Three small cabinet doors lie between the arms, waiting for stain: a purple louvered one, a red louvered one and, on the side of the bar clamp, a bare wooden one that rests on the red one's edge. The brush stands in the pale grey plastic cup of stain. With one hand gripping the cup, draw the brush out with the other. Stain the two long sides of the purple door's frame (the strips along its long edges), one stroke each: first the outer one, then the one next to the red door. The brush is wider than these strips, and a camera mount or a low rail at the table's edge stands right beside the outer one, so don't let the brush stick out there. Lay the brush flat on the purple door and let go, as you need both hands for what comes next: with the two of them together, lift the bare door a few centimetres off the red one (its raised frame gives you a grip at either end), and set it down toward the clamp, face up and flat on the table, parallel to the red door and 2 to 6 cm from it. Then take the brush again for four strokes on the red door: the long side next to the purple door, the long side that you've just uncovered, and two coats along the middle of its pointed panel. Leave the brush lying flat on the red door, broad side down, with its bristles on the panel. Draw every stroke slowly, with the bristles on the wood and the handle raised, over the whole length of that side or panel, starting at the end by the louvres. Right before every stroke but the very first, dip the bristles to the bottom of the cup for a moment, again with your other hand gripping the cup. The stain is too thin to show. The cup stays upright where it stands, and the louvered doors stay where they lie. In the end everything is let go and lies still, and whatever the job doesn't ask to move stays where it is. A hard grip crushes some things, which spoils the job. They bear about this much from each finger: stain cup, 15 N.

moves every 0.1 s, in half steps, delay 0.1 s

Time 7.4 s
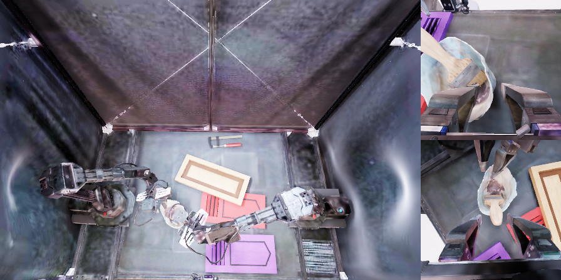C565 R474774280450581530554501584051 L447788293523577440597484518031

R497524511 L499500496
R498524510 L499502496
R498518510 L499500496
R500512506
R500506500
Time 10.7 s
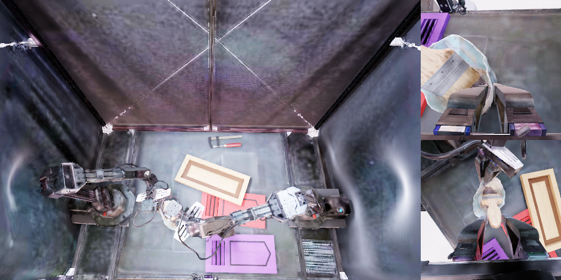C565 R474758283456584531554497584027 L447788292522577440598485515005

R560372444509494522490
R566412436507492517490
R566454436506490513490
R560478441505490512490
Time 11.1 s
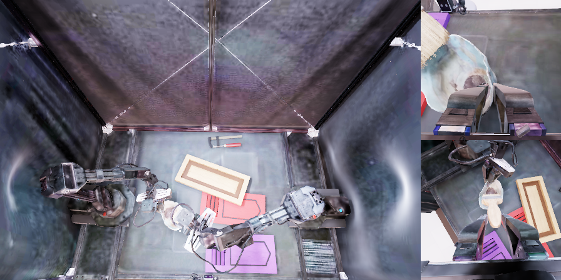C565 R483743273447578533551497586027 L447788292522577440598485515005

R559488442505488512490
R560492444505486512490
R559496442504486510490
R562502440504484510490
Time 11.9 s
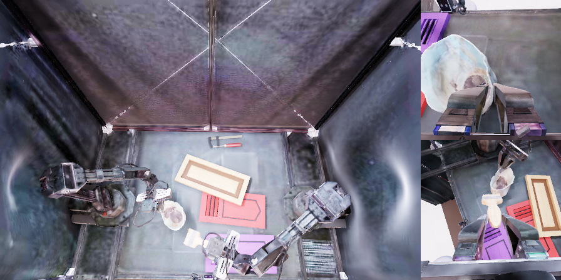C565 R503746255434570527535497593027 L447788292522577440598485515005

R549532462504482507490
R546540464504480507490
R544548469502480506490
R538546474502482506490
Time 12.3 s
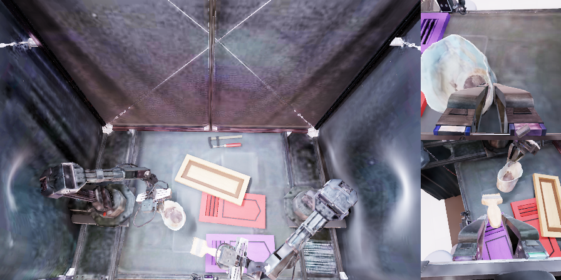C565 R510754249429567521525496597027 L447788292522577440598485515005

R537546472501482504490
R538554471501482504490
R534546475501484501490
R531540475501486501490
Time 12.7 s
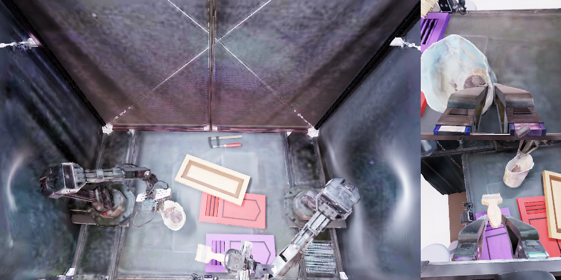C565 R515762245426566515517496598027 L447788292522577440598485515005

R527538479501488501490
R525538480501488501490
R524532482500488500490
R518524487500492500490
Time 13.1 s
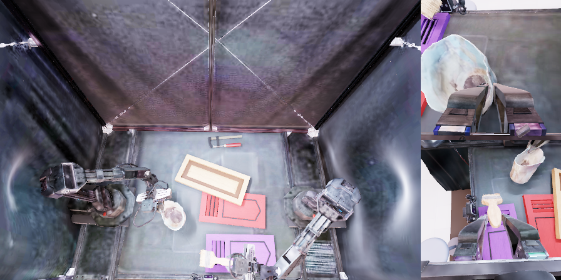C565 R519769241425565510509496600027 L447788292522577440598485515005

R515522490501494499490
R515520490
R515524490501494499490
R515526490501494499490
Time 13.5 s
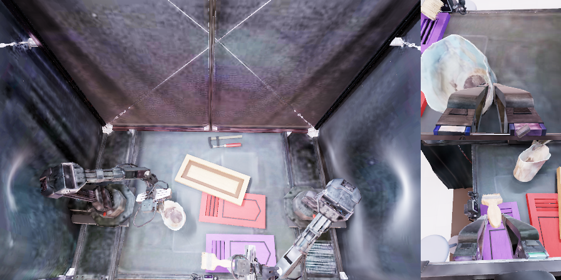C565 R520770240425565508507496600027 L447788292522577440598485515005

R516528491501494499490
R515528490503494497490
R513524491504496499490
R510518496
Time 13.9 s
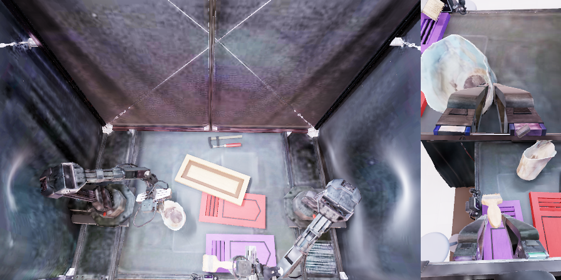C565 R522773239424565505504497600027 L447788292522577440598485515005

R510514496
R509512498
R509514498
R507514499
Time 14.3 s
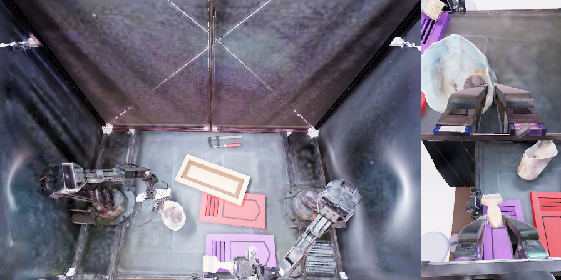C565 R522773238424565505504496600027 L447788292522577440598485515005

R506508498
R504504499
R503504500
hold
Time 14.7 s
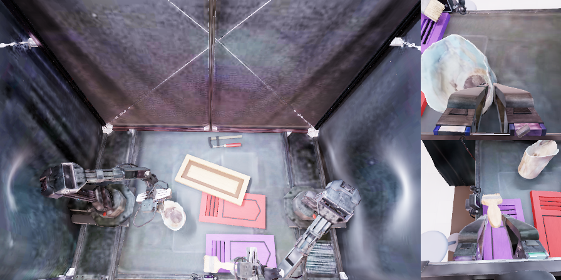C565 R523775238425565506503495600027 L447788292522577440598485515005

hold
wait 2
R500506503
R500510503501498499490
R500514500500498497490
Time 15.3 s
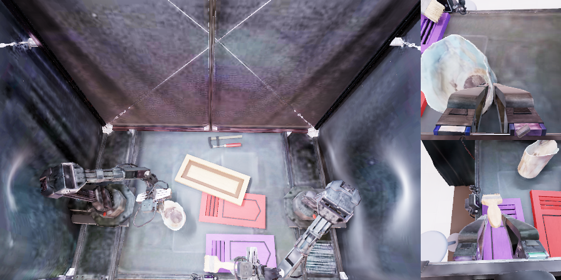C565 R523775238425566506503495600027 L447788292522577440598485515005

R499518501500500494490
R498516504
R498514504500502494490
R504508504
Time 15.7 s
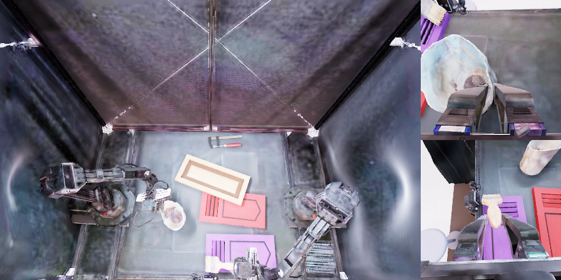C565 R524778238426567505503495600027 L447788292522577440598485515005

R511504503
R522502504500500494490
R537502505
R542498505499500496490
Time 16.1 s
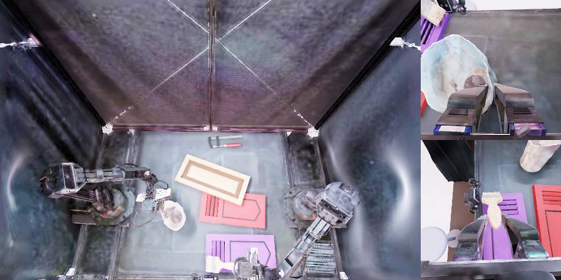C565 R526779238428569506503495600027 L447788292522577440598485515005

R545496503499500496490
R545494503498502494490
R547494501
R547494501499500496490
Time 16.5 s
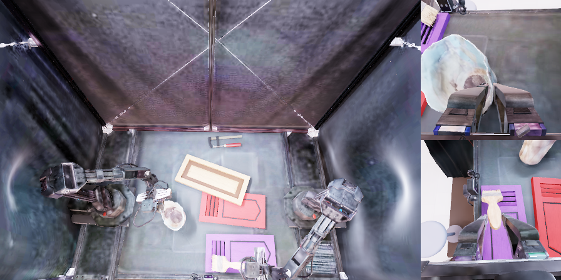C565 R533779238430571506503494600027 L447788292522577440598485515005

R545494503499500496490
R545494503
R545496503498502494490
R545496503
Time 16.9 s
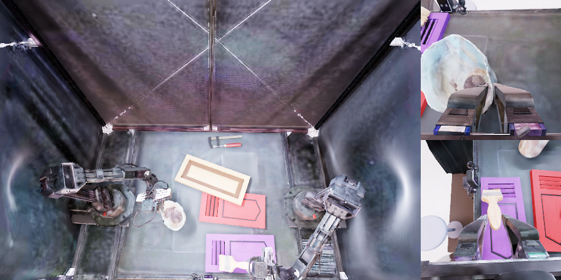C565 R542779238432573506503494600027 L447788292522577440598485515005

R544496501499500496490
R544496501
R544496501499500496490
R545496503
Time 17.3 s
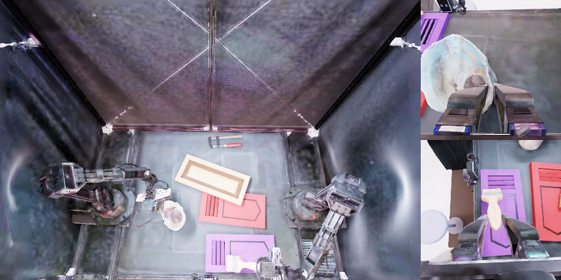C565 R549779238433574506502494600027 L447788292522577440598485515005

R544498504
R545498503497500497490
R545498503
R545498503499500496490
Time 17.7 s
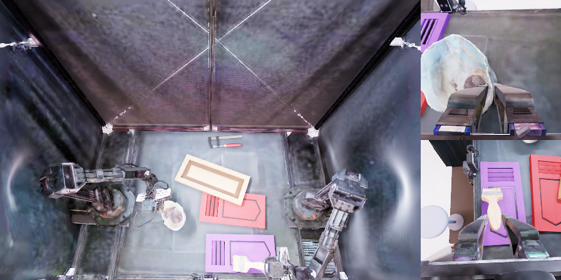C565 R557779238434575505502495600027 L447788292522577440598485515005

R545498503
R544498504
R544498501500502497490
R544498501
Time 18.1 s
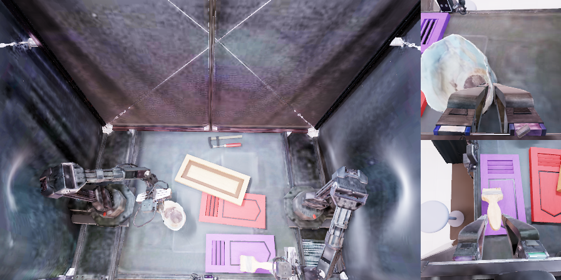C565 R565779238436576505502495600027 L447788292522577440598485515005

R545498503499502496490
R544498501
R542500502
R542500502500500497490
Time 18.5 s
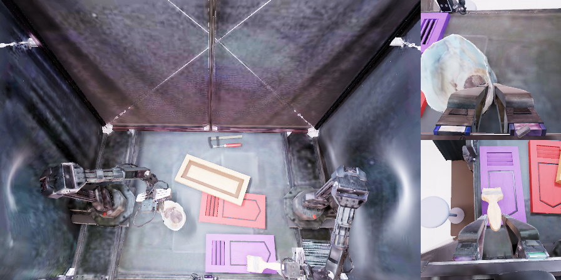C565 R572779238437577506503495600027 L447788292522577440598485515005

R544500504
R545500503
R545500503500500497490
R544500504
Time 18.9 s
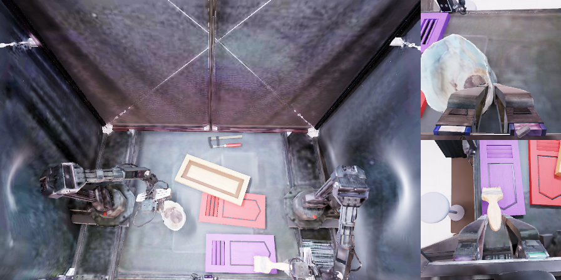C565 R580779238437578505503495600027 L447788292522577440598485515005

R541500504
R542500502
R544500504
R545500503500500497490
